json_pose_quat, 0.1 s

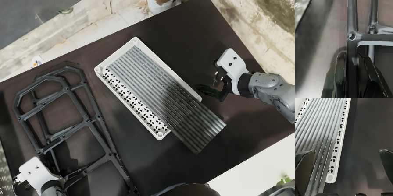R 309 -261 125, 72 37 -59, 43 -90 -4, 82. L 319 239 20, 80 13 -59, 16 -99 0, 14. Camera 126 14 729, 31 -16 -94, -46 -89 0
{"right": {"position": [0.309, -0.261, 0.125], "rotation": [0.117, -0.871, -0.186, -0.440], "gripper": 0.082}, "left": {"position": [0.319, 0.239, 0.020], "rotation": [0.036, -0.888, -0.070, -0.453], "gripper": 0.014}}

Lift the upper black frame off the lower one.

{"right": {"position": [0.308, -0.261, 0.125], "rotation": [0.117, -0.870, -0.187, -0.440]}, "left": {"position": [0.319, 0.238, 0.027], "rotation": [0.035, -0.889, -0.069, -0.452], "gripper": 0.000}}
